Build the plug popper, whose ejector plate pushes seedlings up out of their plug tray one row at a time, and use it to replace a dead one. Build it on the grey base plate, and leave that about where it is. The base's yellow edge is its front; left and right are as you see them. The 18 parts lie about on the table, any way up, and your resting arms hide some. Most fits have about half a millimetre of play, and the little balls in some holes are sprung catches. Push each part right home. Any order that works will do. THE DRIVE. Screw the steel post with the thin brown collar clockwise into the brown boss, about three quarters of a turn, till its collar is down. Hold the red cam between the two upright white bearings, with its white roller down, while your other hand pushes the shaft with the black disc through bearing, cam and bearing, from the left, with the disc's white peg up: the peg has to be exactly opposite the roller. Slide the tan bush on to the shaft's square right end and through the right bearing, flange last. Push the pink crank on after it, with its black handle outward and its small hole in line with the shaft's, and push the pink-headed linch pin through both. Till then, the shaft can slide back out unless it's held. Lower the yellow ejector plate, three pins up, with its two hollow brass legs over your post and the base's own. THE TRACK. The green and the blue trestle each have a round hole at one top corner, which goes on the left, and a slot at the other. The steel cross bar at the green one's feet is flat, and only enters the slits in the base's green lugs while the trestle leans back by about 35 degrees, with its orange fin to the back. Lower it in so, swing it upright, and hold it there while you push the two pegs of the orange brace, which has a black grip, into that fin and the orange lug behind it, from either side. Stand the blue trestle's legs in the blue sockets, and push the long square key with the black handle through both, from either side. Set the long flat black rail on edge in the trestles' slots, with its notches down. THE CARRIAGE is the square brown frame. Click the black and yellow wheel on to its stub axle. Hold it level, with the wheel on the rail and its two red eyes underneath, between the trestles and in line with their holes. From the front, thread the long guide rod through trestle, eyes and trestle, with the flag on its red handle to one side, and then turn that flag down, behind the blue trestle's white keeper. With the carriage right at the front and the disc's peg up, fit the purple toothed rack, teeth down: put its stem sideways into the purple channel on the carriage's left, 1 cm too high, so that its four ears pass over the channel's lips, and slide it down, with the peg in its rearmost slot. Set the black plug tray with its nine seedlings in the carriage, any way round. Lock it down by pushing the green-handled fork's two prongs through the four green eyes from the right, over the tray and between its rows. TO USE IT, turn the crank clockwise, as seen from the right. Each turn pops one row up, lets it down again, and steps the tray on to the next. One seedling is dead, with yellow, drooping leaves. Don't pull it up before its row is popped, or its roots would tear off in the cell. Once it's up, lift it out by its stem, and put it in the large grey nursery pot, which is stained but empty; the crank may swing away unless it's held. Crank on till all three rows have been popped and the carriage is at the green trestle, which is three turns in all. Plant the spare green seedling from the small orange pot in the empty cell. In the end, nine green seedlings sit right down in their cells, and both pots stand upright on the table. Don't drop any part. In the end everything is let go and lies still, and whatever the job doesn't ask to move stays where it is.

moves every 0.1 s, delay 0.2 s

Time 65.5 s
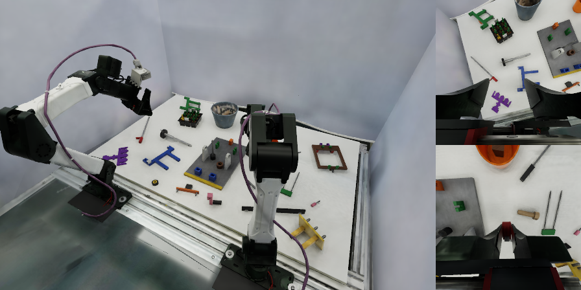C539 R539660417528585546586499449020 L425616452552559562570512430088

R488503526505496501490
R488500523505496501490
R489495523505496501490
R490492523506496502490
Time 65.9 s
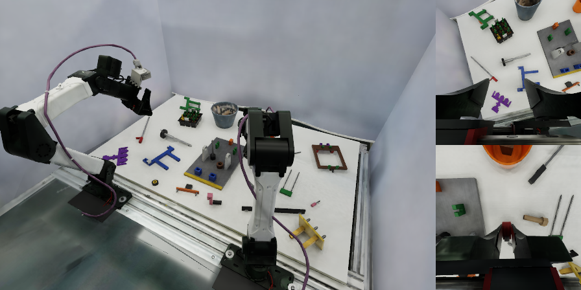C539 R538665420527585545587498451020 L425616452552559562570512430088

R491490521506497502490
R492491515506497502490
R493491511505498501490
R493492509504498501490
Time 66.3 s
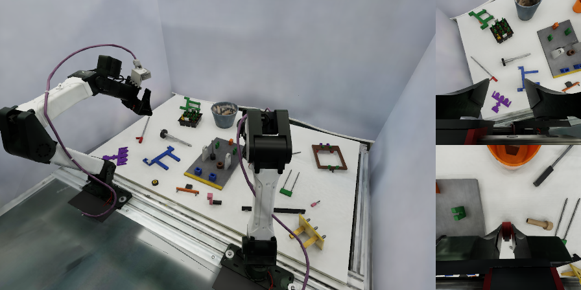C539 R537668422526586544588498452020 L425616452552559562570512430088

R493493508504498501490
R493493508504498501490
R493493508504498501490
R493493508504498501490
R493493508504498501490
R494493507503498501490
R495494506503499501490
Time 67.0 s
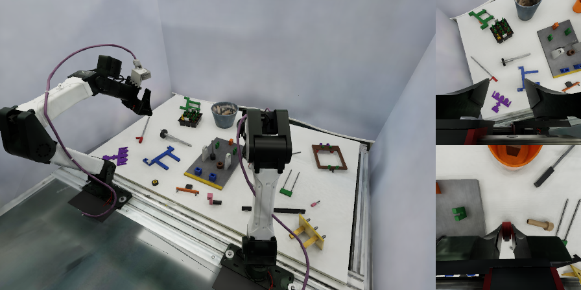C539 R537668423526585545588499452020 L425616452552559562570512430088

R498494504
R499494504
R499494503
R499495503
